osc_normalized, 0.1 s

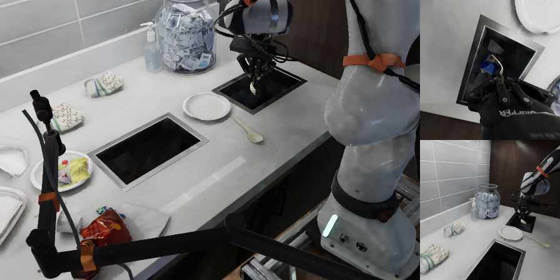R 546 -244 28, 1 1 -100, 91 42 1, 8. Camera -218 600 726, 58 -49 -65, -64 -77 1

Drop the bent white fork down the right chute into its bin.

[0.000, 0.000, 0.000, 0.000, 0.000, 0.000, 1.00]
